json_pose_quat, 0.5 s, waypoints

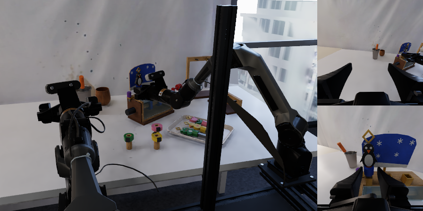R 473 70 147, 85 53 -6, 53 -85 -2, 39. L 181 327 221, 98 15 -11, 15 -99 2, 100. Camera -578 232 528, 90 -20 -40, -22 -98 0
{"right": {"position": [0.473, 0.070, 0.147], "rotation": [0.194, -0.701, -0.194, -0.658], "gripper": 0.039}, "left": {"position": [0.181, 0.327, 0.221], "rotation": [0.045, -0.743, -0.064, -0.664], "gripper": 0.100}}

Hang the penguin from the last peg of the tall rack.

{"right": {"position": [0.474, 0.072, 0.144], "rotation": [0.193, -0.703, -0.204, -0.653], "gripper": 0.034}, "left": {"position": [0.181, 0.327, 0.222]}}
